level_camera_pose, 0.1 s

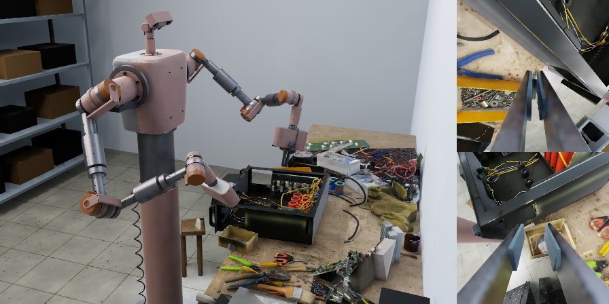R 10 738 1455, 40 80 45, 69 6 -72, 25. L 248 746 1890, -19 97 -16, -95 -22 -24, 5. Camera 879, 0 34 94, 100 0 0
R503684614540580545569506428025 L562687723481597484405478476005

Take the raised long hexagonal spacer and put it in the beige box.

R503684614540580545569506428026 L560684717480597483413475458002
